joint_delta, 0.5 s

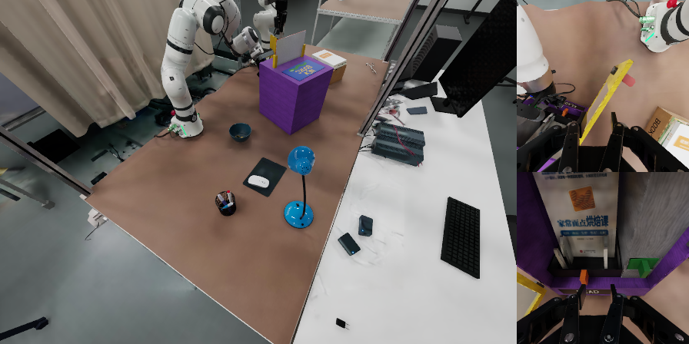R joints 50 29 31 -108 -64 107 135, 295 15 166, 67 -23 -70, -34 -94 -2, 46. L joints -37 -33 -12 -135 -6 102 136, 237 232 398, 0 0 -100, 2 100 0, 45. Camera 856 -1144 861, -29 51 -81, 87 49 -1

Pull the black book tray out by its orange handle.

R528605480629486462473501 L500500500500500500500499
